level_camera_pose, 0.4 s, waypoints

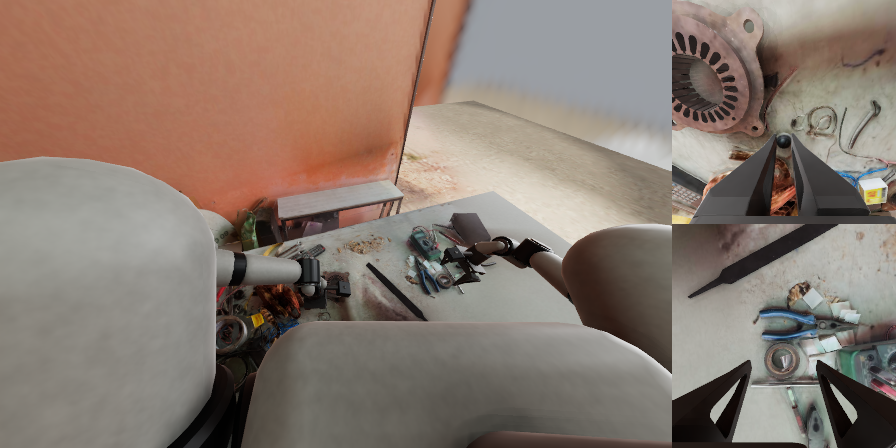R 406 629 372, -43 90 -7, -17 0 99, 79. L -56 676 284, 5 100 1, 6 1 -100, 17. Base. Camera 691, 0 72 70, 100 -1 0
R601657343457590493483500599079 L486669321505600501506501400017 B500500500

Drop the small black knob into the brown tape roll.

R601657343456590493483500599079 L487646324505600505505505400012
